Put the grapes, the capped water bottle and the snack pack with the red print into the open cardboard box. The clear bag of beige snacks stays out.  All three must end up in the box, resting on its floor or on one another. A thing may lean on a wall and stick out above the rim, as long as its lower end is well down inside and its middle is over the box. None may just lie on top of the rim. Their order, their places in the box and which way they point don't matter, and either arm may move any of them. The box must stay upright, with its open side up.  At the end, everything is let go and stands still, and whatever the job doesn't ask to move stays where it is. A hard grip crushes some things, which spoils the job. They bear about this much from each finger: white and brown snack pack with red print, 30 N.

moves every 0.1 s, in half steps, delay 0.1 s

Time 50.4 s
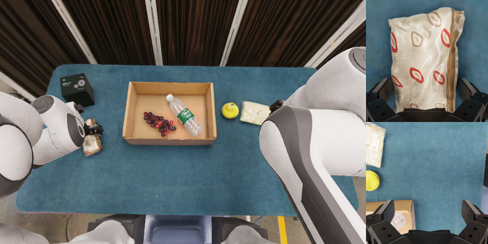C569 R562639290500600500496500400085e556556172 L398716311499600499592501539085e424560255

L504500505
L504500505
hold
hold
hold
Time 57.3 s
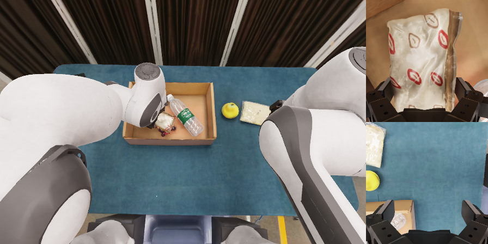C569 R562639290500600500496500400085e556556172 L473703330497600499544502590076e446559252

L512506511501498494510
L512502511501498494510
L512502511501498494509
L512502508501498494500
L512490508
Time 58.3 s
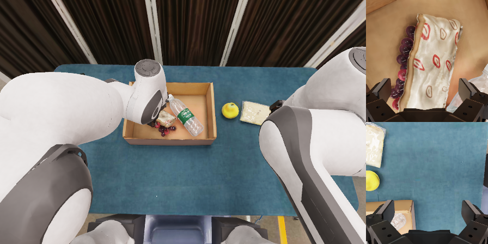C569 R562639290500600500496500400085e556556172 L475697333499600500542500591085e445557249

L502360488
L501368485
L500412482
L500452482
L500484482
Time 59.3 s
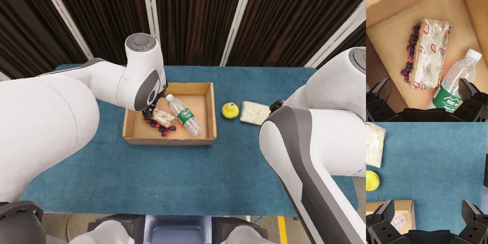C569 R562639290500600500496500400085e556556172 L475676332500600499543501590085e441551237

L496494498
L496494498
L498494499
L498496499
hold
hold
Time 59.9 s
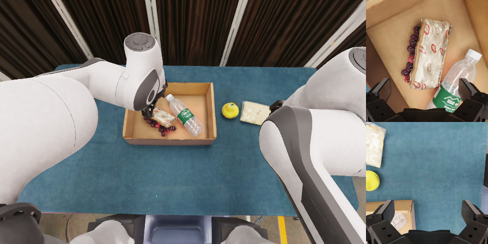C569 R562639290500600500496500400085e556556172 L475676332500600499543500590085e441551237

hold
hold
hold
hold
hold
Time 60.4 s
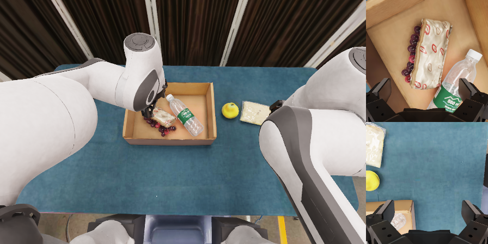C569 R562639290500600500496500400085e556556172 L475676332500600499543500590085e441551237

hold
hold
hold
hold
hold
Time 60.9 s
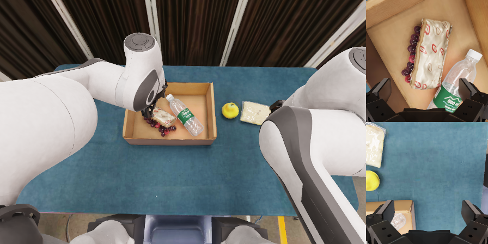C569 R562639290500600500496500400085e556556172 L475676332500600499543500590085e441551237

hold
hold
hold
hold
hold
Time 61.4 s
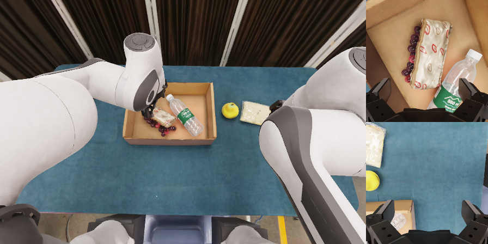C569 R562639290500600500496500400085e556556172 L475676332500600499543500590085e441551237

done
